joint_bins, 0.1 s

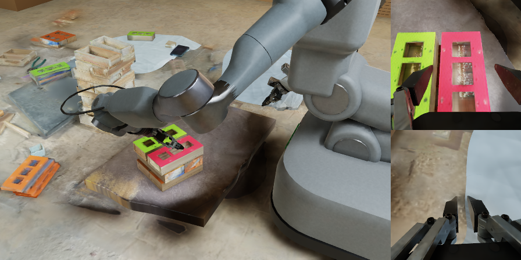R joints -80 32 -11 69 52 13 2, 291 -490 15, 63 3 -77, 21 -97 14, 15. L joints 22 -40 33 -67 -17 -22 78, 382 200 201, -27 -65 -71, -92 38 0, 88. Camera -144 1025 927, 39 -72 -57, -88 -47 0

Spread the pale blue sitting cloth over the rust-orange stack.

127 127 128 129 128 128 128 0 128 128 128 128 128 128 128 222
